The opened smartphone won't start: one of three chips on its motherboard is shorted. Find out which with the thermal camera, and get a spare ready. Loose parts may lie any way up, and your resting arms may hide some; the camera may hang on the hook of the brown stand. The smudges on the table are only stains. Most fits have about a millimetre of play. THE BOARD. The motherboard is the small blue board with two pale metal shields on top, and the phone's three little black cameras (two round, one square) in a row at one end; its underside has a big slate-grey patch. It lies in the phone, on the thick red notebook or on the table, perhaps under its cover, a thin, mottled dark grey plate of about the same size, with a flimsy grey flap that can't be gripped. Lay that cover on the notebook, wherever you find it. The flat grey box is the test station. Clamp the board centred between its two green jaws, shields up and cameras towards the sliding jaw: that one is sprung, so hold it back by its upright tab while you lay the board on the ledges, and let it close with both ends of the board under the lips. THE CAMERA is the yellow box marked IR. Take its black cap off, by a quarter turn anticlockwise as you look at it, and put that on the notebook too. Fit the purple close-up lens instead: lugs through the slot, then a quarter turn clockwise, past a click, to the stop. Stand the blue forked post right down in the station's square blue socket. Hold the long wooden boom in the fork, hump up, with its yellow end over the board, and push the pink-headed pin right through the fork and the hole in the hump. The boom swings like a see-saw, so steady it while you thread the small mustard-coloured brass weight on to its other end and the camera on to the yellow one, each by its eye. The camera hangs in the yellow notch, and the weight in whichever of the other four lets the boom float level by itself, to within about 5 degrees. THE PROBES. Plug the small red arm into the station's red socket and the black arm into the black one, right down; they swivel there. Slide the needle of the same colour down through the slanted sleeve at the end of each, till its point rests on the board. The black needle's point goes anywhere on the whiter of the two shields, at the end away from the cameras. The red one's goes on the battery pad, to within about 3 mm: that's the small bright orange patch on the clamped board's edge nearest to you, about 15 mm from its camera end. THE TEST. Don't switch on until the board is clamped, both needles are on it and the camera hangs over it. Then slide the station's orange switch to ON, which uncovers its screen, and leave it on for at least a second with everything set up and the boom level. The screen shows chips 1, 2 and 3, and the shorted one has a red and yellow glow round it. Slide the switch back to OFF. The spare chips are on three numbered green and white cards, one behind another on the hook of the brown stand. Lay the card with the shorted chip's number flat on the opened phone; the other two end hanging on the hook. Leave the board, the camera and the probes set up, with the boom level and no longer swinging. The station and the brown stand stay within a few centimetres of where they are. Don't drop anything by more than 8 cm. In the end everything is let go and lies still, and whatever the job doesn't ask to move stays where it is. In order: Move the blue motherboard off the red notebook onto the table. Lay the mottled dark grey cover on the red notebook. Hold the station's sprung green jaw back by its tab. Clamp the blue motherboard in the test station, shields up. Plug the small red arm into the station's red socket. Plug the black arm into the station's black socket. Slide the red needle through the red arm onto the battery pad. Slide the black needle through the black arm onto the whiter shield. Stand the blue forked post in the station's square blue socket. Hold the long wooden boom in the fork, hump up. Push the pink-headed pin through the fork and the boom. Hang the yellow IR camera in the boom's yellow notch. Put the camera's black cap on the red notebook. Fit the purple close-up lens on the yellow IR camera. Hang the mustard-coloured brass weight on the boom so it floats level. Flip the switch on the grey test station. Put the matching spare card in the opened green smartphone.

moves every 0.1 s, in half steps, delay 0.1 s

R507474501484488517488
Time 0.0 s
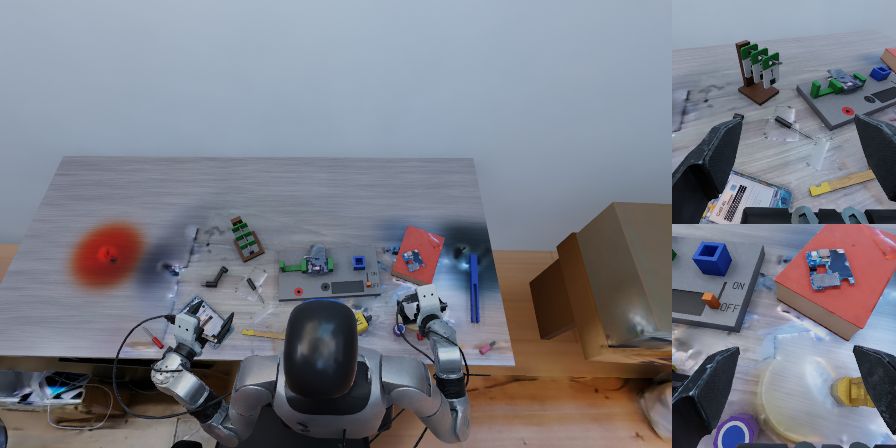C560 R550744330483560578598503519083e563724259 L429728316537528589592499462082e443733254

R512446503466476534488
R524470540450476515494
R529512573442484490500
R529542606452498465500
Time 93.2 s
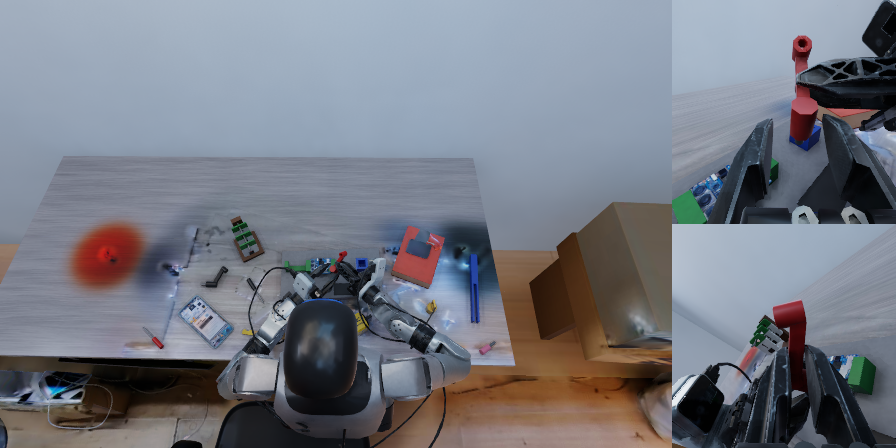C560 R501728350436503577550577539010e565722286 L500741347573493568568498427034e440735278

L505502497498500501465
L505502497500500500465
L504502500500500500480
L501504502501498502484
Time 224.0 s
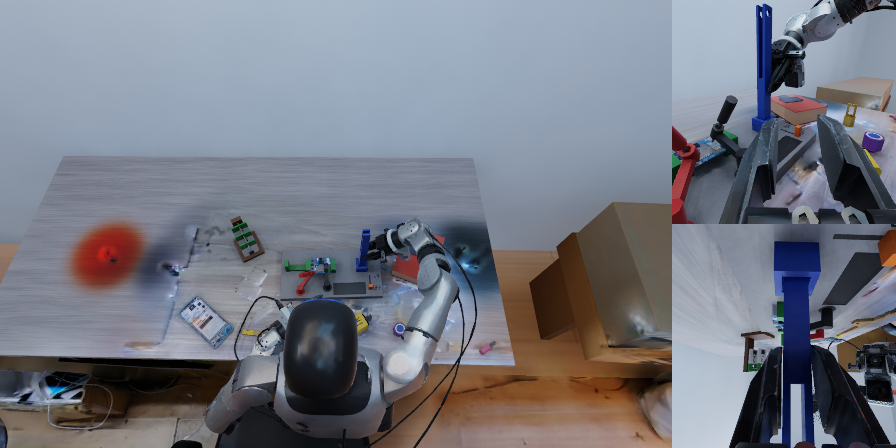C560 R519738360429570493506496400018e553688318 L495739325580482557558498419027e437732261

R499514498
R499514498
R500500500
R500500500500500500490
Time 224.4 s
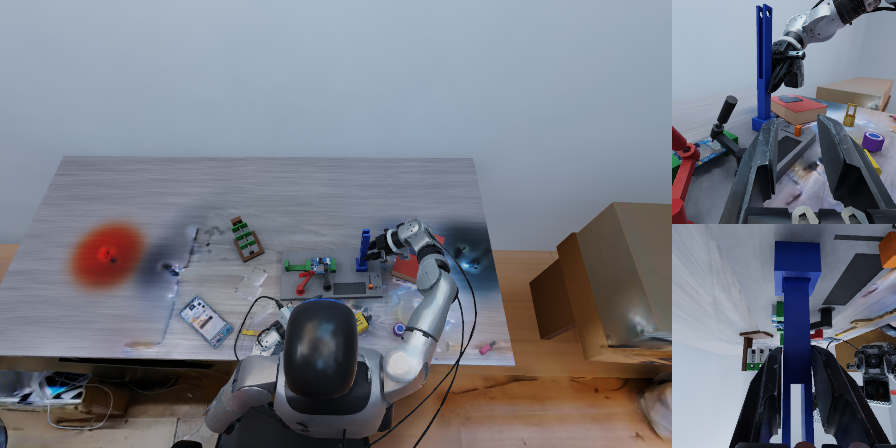C560 R519738360429570493507497400018e553688318 L495739325580482557558498419027e437732261

hold
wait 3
R499498498497500499490
hold
hold
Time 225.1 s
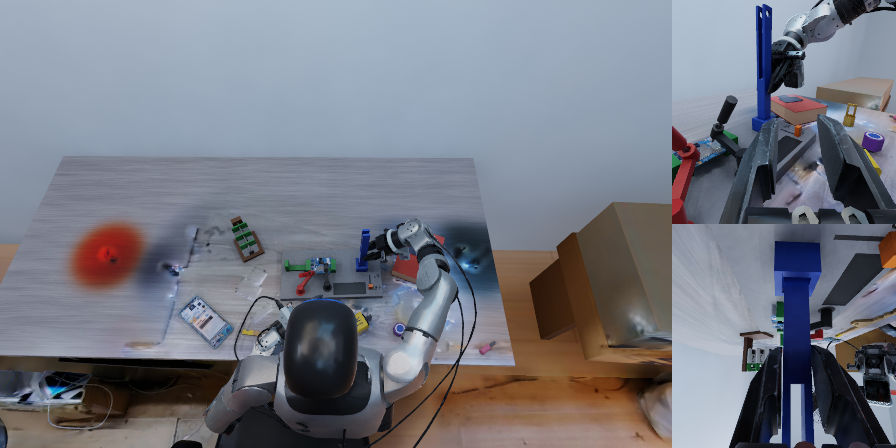C560 R519738360429570493507496400018e553688318 L495739325580482557558498419027e437732261

hold
hold
hold
R500502500
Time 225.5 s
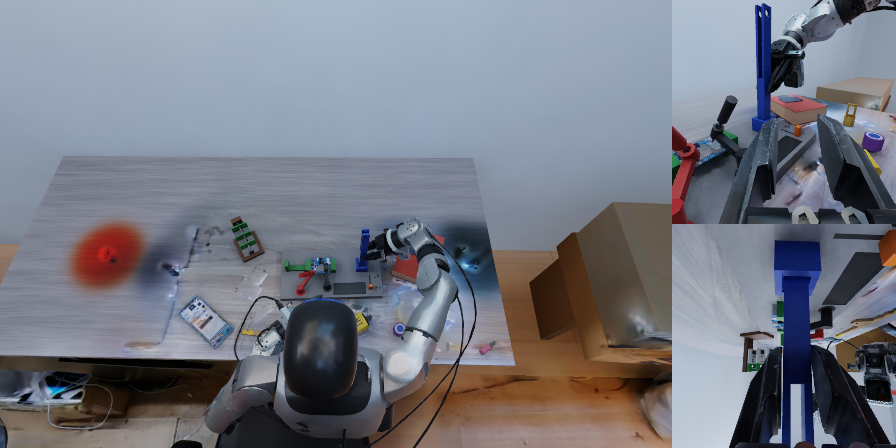C560 R519738360429570493506496400018e553688318 L495739325580482557558498419027e437732261

hold
hold
hold
R500506500
R500510500
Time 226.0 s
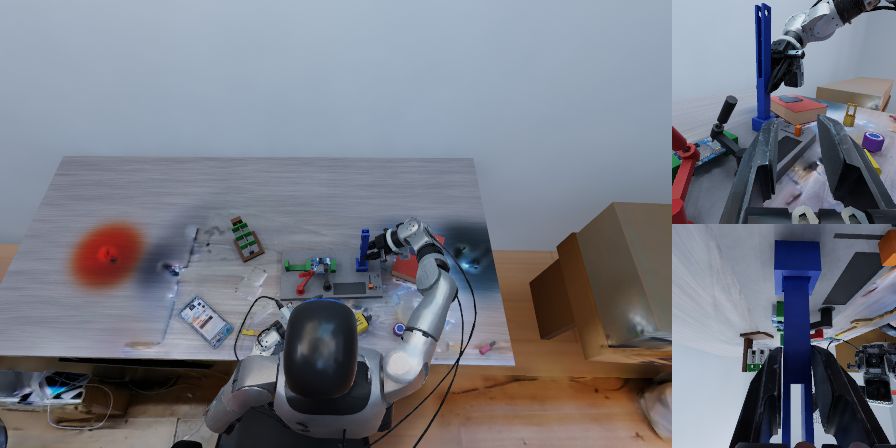C560 R519738360430571493506496400018e553688318 L495739325580482557558498419027e437732261

R500510500
R500510500
R500508500
R500504500
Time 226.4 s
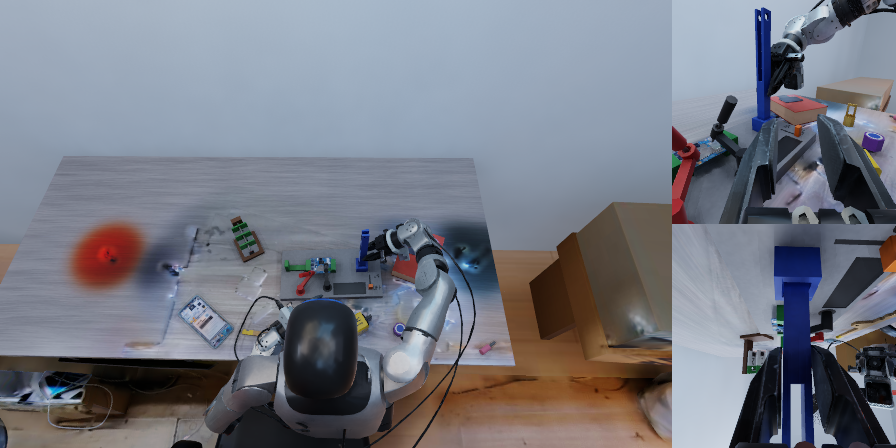C560 R519740360430571493506496400018e552689318 L495739325580482557558498419027e437732261

hold
hold
R500502500500502500516
R500502500500502500516
R501502497500500500513
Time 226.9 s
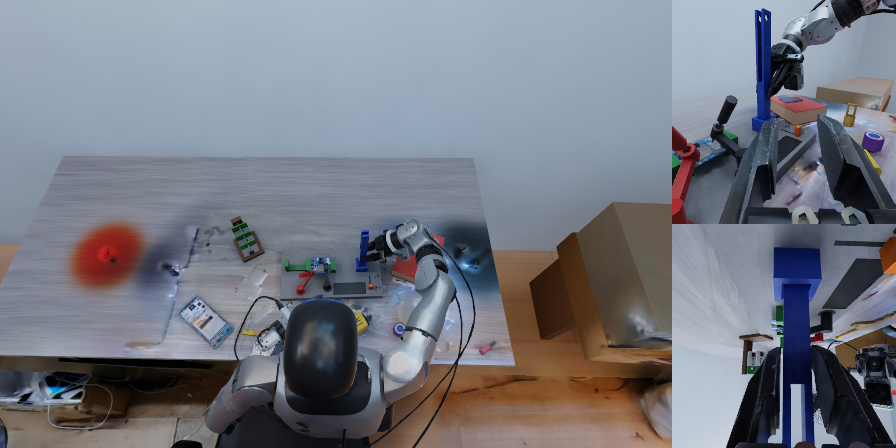C560 R519740360429570492507495400032e552690318 L495739325580482557558498419027e437732261

R503500501
R505500502
R505500502
R505500502
R504502503
R504502503
R504502503
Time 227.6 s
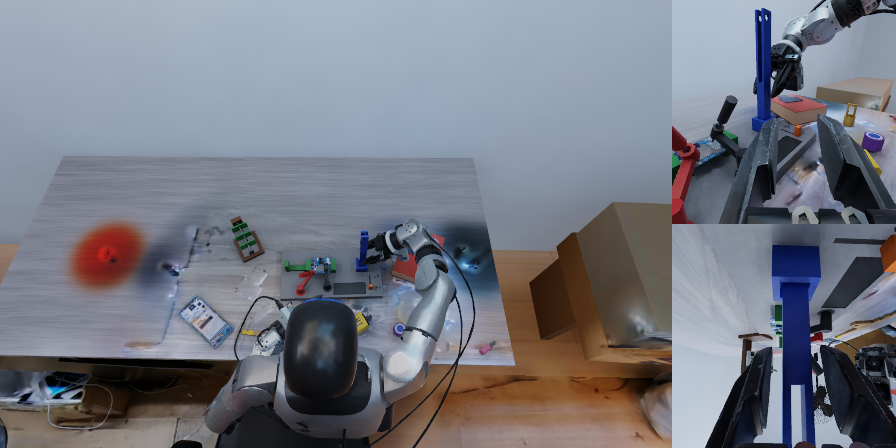C560 R519740360429570492507496400033e552690318 L495739325580482557558498419027e436731261

hold
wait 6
R518486500 L467516487496516524508
R531472500 L434534474491532546508
R538462501 L412540469487540560500
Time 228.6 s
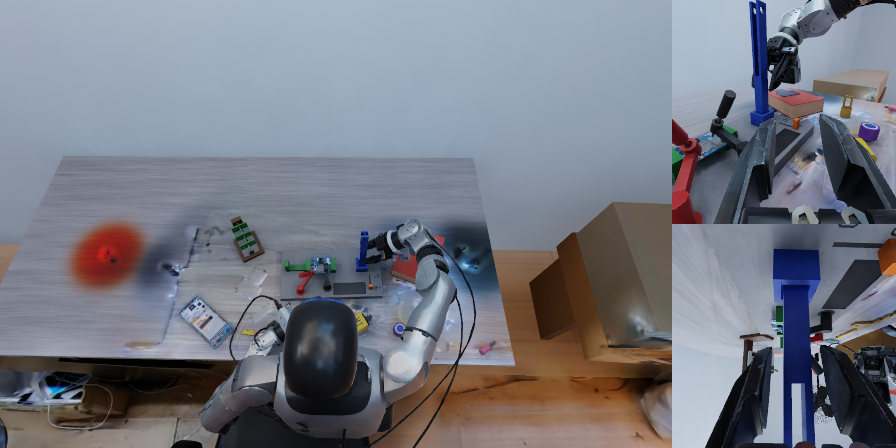C560 R522739360430571492506495400033e553689318 L489743321587496549549504413034e431726262

R538456504 L409536473488540557500
R522468505 L407536474488540557500
R511482504 L404538476489538559500
R502492504 L401540475488538562500
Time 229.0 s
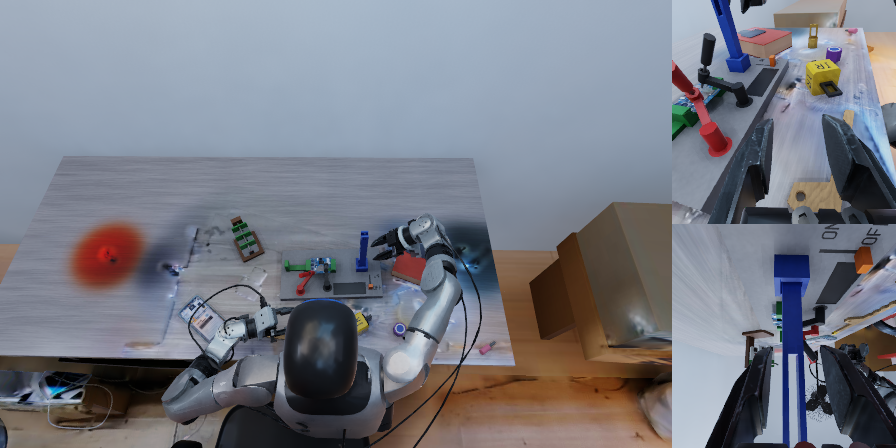C560 R526734360430571492506495400033e555688317 L472750314592533522520509403034e419711267

R499492503 L399542475488538562500e485454525
R499494503 L397542476488540563500e492466524
R498496501 L393544476490542567500
L425528487496526546500
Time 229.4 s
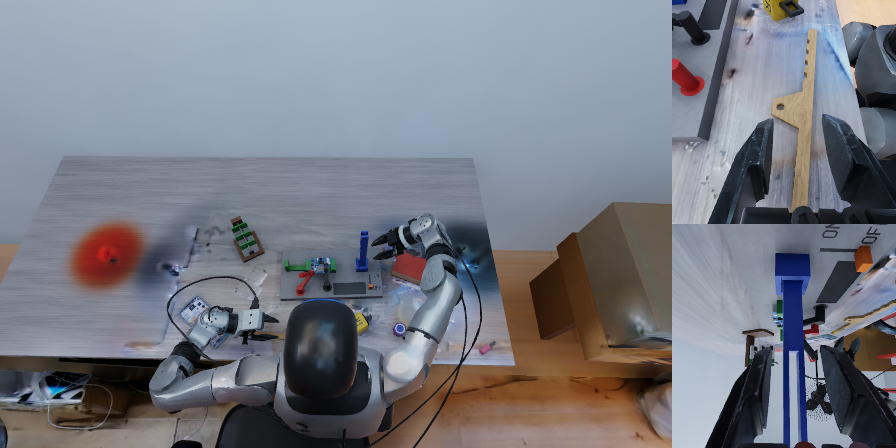C560 R527734360430571492506496400033e555688317 L454757309576565495490503401034e416704271

R498496501 L459514498498508523500
R498496501 L484504503499500507500
L486500509
L488500508
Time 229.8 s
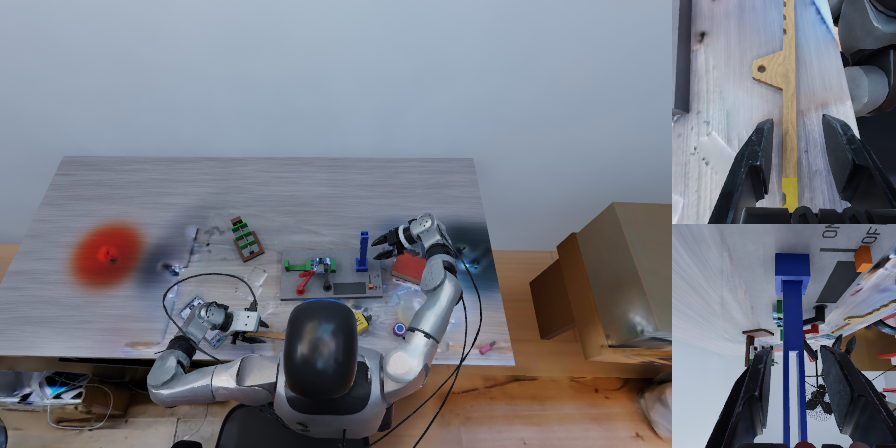C560 R526734360430571492506495400033e555688317 L450758308570571490485501401034e416702273

L490500507
L491498509
L491498509
L491498509
L491498509
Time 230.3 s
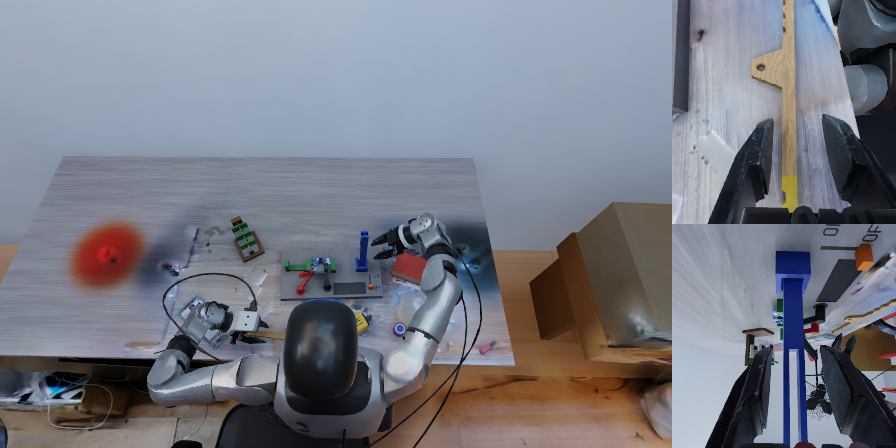C560 R526733360429570492507496400033e555687317 L450758308570571490485500401034e416702273

L491498509
L491498509
L491498509
L493498508
L495498504
L497498504
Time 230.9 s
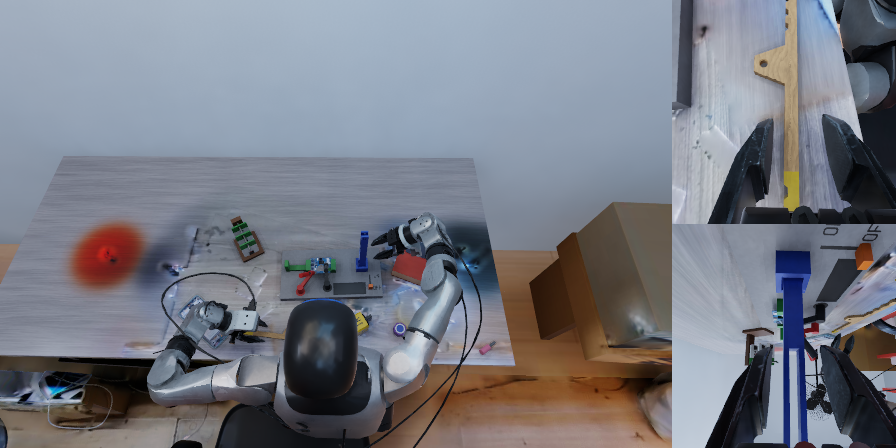C560 R526733360429570492507496400033e555687317 L449758308569572491486501401034e416702273

L499498503
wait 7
L509508500
L518518500
L523526498
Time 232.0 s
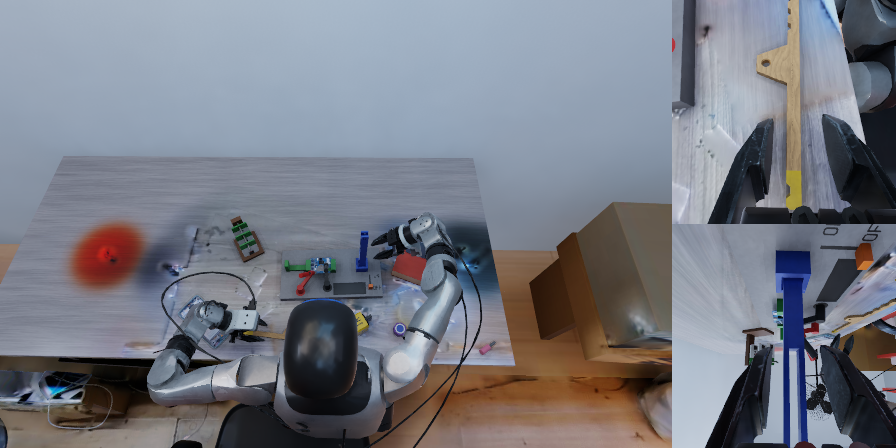C560 R526733360429570492507496400033e555687317 L449758309569572492486502401034e416702273

L522526496
L520522495
L513514494
L511512495
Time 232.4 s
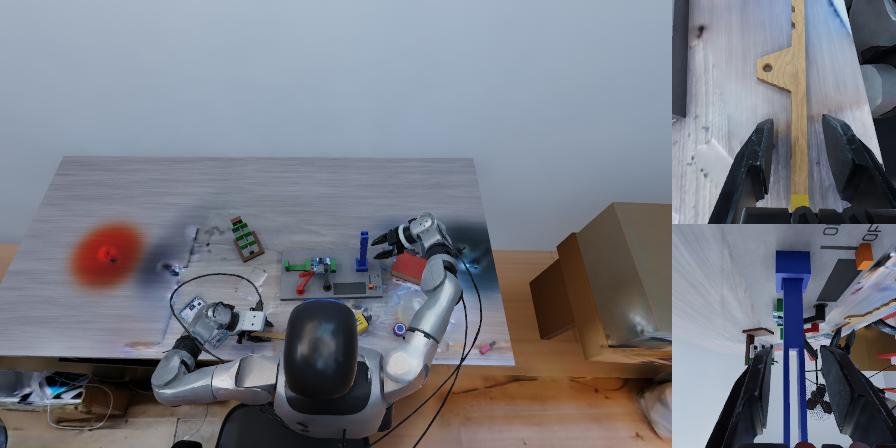C560 R526733360429570492507496400033e555687317 L453762309569572492486502401034e417705273

L512510497
L512510497
L511510495
L512510497
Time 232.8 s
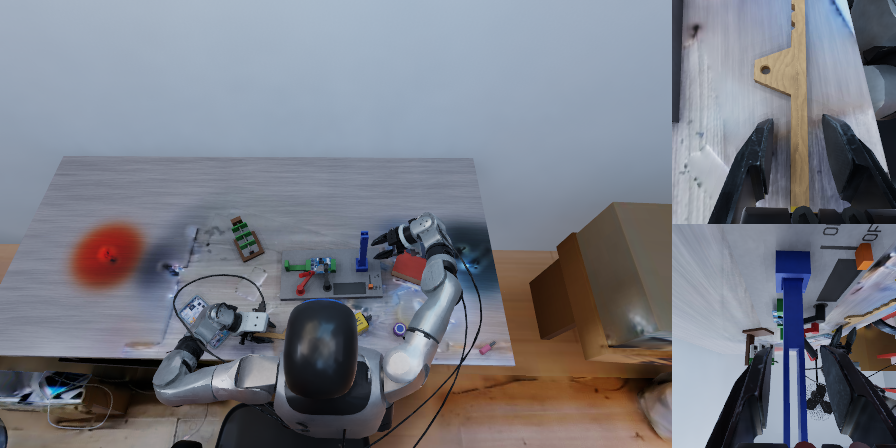C560 R526733360429570492507496400033e555687317 L454763309568572492486501401034e417706273

L512510497
L510508497
L507506497
L505504497
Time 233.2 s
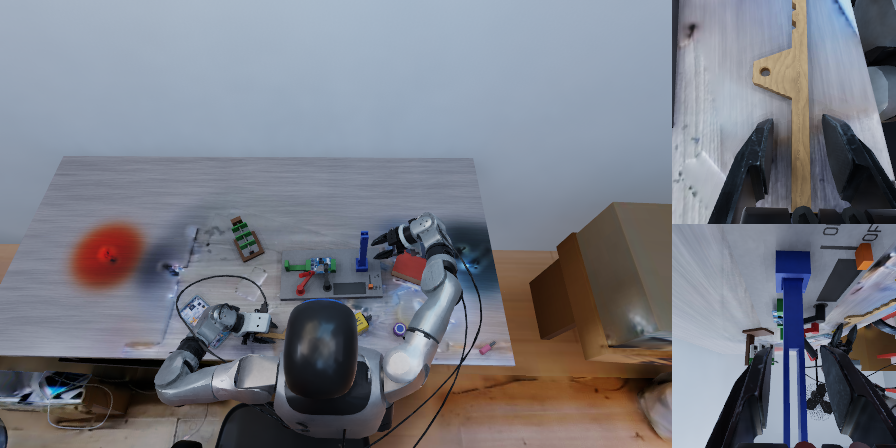C560 R526733360429570492507496400033e555687317 L455765309568573492486501401034e417707273

L505502496
L505502496
L505502496501502497466
L505502496501502497466
